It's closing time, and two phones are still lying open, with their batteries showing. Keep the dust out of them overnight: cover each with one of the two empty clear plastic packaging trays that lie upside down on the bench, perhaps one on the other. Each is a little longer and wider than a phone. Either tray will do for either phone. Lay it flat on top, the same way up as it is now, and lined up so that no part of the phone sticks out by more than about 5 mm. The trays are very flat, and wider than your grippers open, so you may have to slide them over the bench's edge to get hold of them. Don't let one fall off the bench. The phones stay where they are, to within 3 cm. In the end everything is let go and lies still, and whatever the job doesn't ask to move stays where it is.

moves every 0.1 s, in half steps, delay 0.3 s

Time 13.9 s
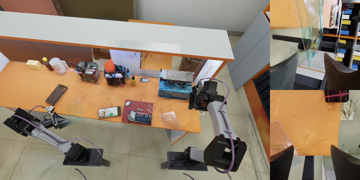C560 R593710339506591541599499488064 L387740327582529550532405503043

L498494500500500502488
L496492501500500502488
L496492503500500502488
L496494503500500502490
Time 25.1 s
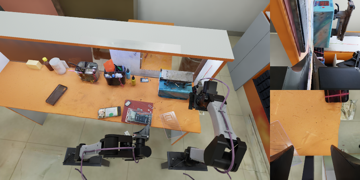C560 R593710339506591541599499488064 L520734318511506599504400506004

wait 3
L500506500500500502514
L500512500500500502508
L500516498500500502516
L500522498500500502509
L500522498501500504507
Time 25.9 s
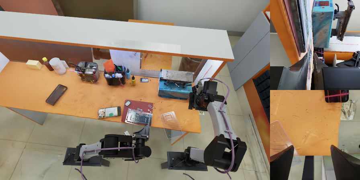C560 R593710339506591541599499488064 L519734318511506599504400506011

L500524498
L497526495501502506500
L498526488502504508500
L495530478501506512500
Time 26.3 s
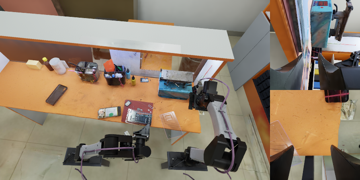C560 R593710339506591540599499488064 L520734318511506599501400506024

L491532469501508514500
L492530461501512512506
L491524457500512508506
L491524459500512510506
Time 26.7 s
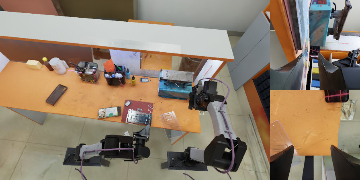C560 R593710339506591540599499488064 L520733316513506599500400506024

L494518460501512506500
L507492474494518509500
L517476482490526519500
L532450487482534514505
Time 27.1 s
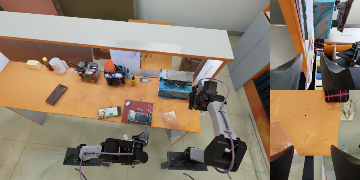C560 R593710339506591540599499488064 L519735309520506598503400506031

L546440486477540509505
L545452489477542515506
L543458489477542519500
L532478489503542554500
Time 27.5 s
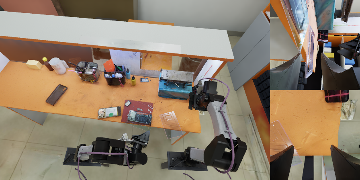C560 R593710339506591540599499488064 L521728306532515594515402510037

L524496489531544588500
L519510492553546618500
L518508498566546631500
L519494502571546632500
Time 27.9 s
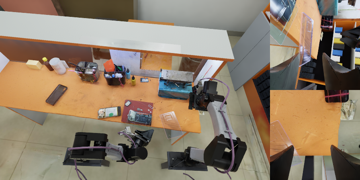C560 R593710339506591540599499488064 L524722305543525587532406511040

L515490503573546634500
L513488501575546635500
L513488503577546635500
L510494500578546639500
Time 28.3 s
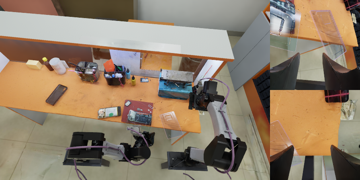C560 R593710339506591540599499488064 L524725304545528585581446475040

L504506501579544645500
L503512504582544646500
L505506503581542644500
L507502503581542644500
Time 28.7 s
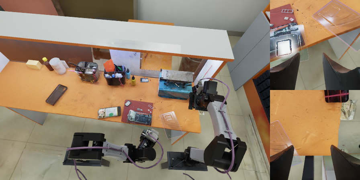C560 R593710339506591540599499488064 L526722305547527584584517448040

L509498502581542642500
L518502500564546601500
L530506498545550560500
L530518496531554540508
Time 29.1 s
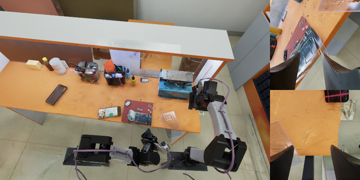C560 R593710339506591540599499488064 L525724305547527584535581454040

L527540494524558538508
L533546493521560532508
L536548495518562529500
L539548492517562525506
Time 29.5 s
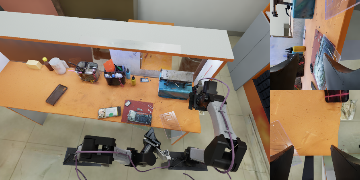C560 R593710339506591540599499488064 L529720304560520577506595470045

L540548487515564521505
L541550483514566518506
L541550481513566516500
L542556477512566516505
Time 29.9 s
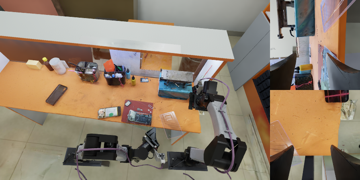C560 R593710339506591540599499488064 L532723305577519561493597479053

L542562475511566514500
L535564474509558512500
L529566473508550511500
L526556476506540507500
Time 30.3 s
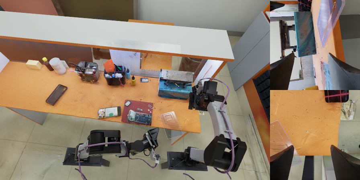C560 R593710339506591540599499488064 L536726305590519539485598487060

L525546481505532505500
L524536487502526502500
L525528491502522500500
L521528494502518500500
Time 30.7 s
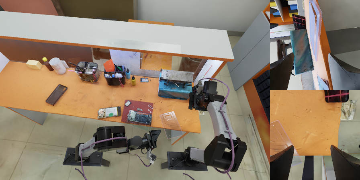C560 R593710339506591540599499488064 L539734303595523521478597494061

L520528496502514500500
L520528496502510500500
L516524499502508500500
L515518501500506500500
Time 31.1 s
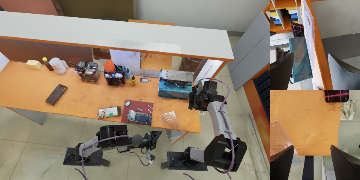C560 R593710339506591540599499488064 L540737302596523514477597496061

L512516499500506500500
L511514502
L510516500
L511516502
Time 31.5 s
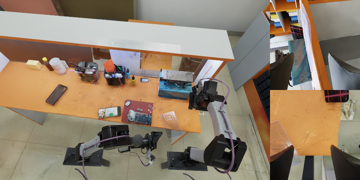C560 R593710339506591540599499488064 L541739301597523512477597497061

L506514501
L504508499
L502502500
hold
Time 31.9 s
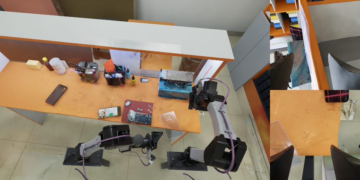C560 R593710339506591540599499488064 L542740302597523511477597497061

hold
hold
hold
hold
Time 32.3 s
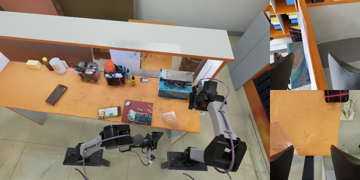C560 R593710339506591540599499488064 L543741301597523510477597498061

L484498493500484500500
L470494486500468502500
L456496483499454504500
L445494481497448505500
L438482497496440501500
L435472510498436498500
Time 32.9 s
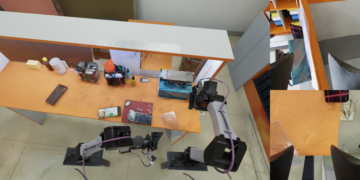C560 R593710339506591540599499488064 L542741300596523516477597497061

L434466516499434494500
L430468519500434492500
L425470524502436491500
L426470528504436489500
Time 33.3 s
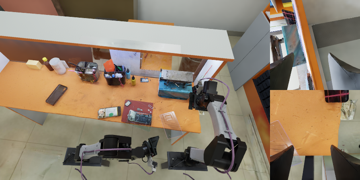C560 R593710339506591540599499488064 L535742296589527537474596492061

L427468530505436487500
L428466529507438484500
L436466526506442482500
L443470522507448484500
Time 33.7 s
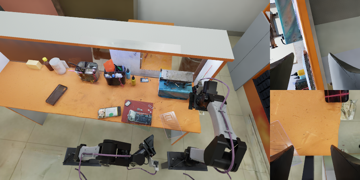C560 R593710339506591540599499488064 L527742299575526561476596488061

L450474517505456485500
L465476507503468487500
L470478504503474487500
L474478501503476487500
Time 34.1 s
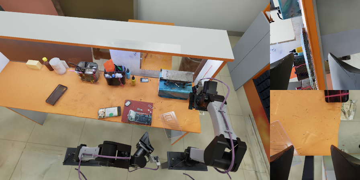C560 R593710339506591540599499488064 L518740303558521579482598487061

L474480501504476489500
L474482501504478491500
L474480501504478489500
L476480501504478489500
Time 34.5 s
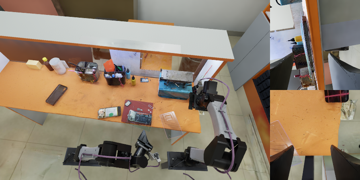C560 R593710339506591540599499488064 L515740306549519585486598487061

L481480498504482489500
L487478497501488487500
L491480496502490491500
L491480496502492491500
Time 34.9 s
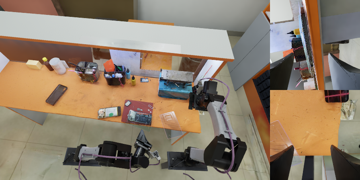C560 R593710339506591540599499488064 L512740307542517589487598487061

L495478495502494491500
L495478495502494491500
L497480495502496491500
L499482494501498494500
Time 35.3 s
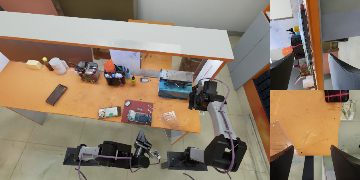C560 R593710339506591540599499488064 L511740307540517590488598487061

L499488496
L500494498
hold
L498504498
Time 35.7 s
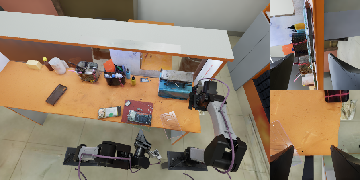C560 R593710339506591540599499488064 L511737306538515591492599487061

L498504498
L498504500
hold
hold
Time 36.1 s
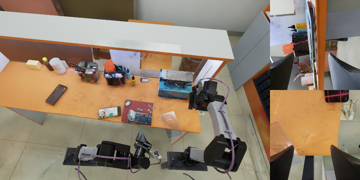C560 R593710339506591540599499488064 L511737306538514591493599487061

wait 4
L504502511
L513500524
L521500532
L525502542
L526504535501502504495
L526508527501502504495
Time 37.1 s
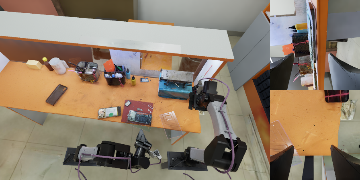C560 R593710339506591540599499488064 L511736307539514591494599487061

L520514518499504506489
L515516513499504506492
L512514510499502504488
L512514510501502504488
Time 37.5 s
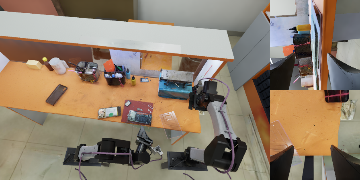C560 R593710339506591540599499488064 L513735311538514592494599488055

L512514510500502502488
L510514510501502504488
L508510507499500504488
L507504503500500500488
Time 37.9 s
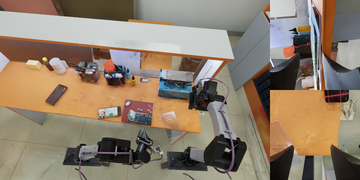C560 R593710339506591540599499488064 L514735312539514591494599488036

L504502501500500498488
L500502500500500498488
L498502500500500500490
L498500500500500500493
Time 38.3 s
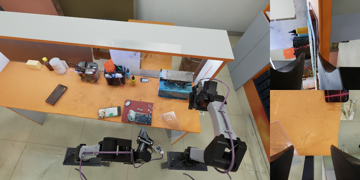C560 R593710339506591540599499488064 L515736313539514591492599488020

L498500500500500500495
L498502500500500500495
hold
hold
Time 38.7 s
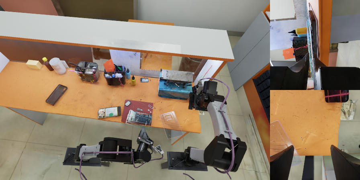C560 R593710339506591540599499488064 L515737313539514591493599488006

L498500500500500502504
L498496500
L498486500
L498474500
L498476509504492499500
L499480516505484497500
L499482516507484494500
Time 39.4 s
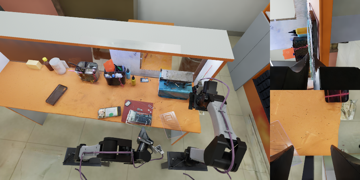C560 R593710339506591540599499488064 L515736313539514591492599488005

L495488517507480496500
L491498516510480500500
L491496516510478500500
L490498512509482502500
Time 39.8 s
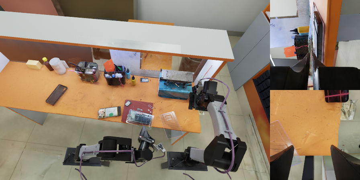C560 R593710339506591540599499488064 L516734315535512593494599489004

L489498506506486501500
L492496502504490499500
L492496500502492500500
L494494499502494500500
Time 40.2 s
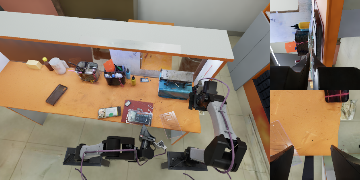C560 R593710339506591540599499488064 L516735317529509595495600492004

L494494499
L494494499
L494494499
L496496501
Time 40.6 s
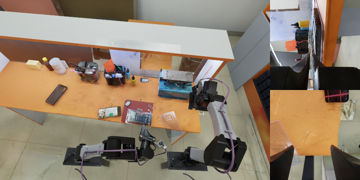C560 R593710339506591540599499488064 L516736317528508596495600493004

L498496500
hold
hold
hold
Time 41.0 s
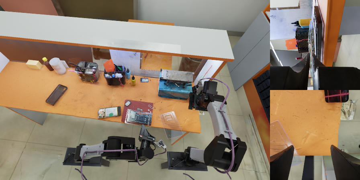C560 R593710339506591540599499488064 L515735317526508596496600493004

hold
L502504500500500500514
L504510499500500500511
L504514497500500500523
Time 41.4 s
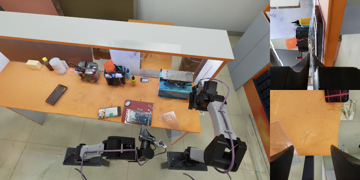C560 R593710339506591540599499488064 L515735318525507597496600494004

L502520498500500500515
L500514498500500500521
L500510498500502500512
L500504498500502500508
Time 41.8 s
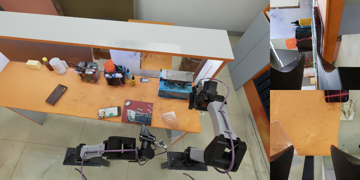C560 R593710339506591540599499488064 L516736318525507597496600494026

L500506498
L498506492
L497506486498504502500
L495504477498508502505
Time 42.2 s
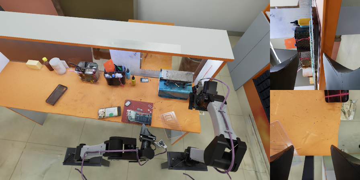C560 R593710339506591540599499488064 L516737318525507597497600494042

L493504469500510500505
L491502457500514500505
L490502453500516502500
L499504455495528507505
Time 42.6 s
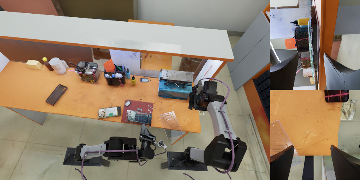C560 R593710339506591540599499488064 L515737317525507596496600494046

L511502457489538508500
L525496456487548507505
L543486454484556499500
L552486456483560497500
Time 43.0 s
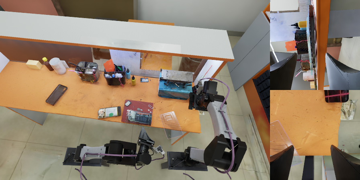C560 R593710339506591540599499488064 L514739311533508594493600494052

L557490459484562499500
L560490465488564502500
L563490470490566502500
L565490478493566504505
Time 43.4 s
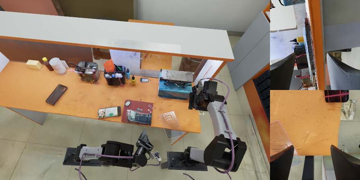C560 R593710339506591540599499488064 L517740306553516583487599490055

L566490482495566503505
L569488479496568501500
L569488477498568500500
L564492474498566500500
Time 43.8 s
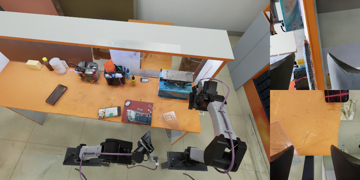C560 R593710339506591540599499488064 L525741304573521565482598489059

L557494472498562500500
L553492469498556498500
L540490469497542496500
L535490470500536498500
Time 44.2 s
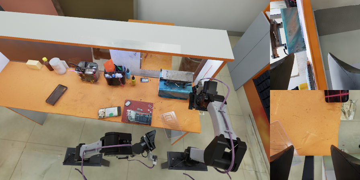C560 R593710339506591540599499488064 L533741305587523544478597492060

L530494475500532498500
L529494482498530498500
L527498484498530500500
L525502483498530500500
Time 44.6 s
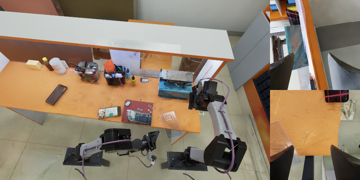C560 R593710339506591540599499488064 L538740304593523528478597495060

L523500481498528500500
L516502480498522500500
L508504480498516502500
L506504482498512502500
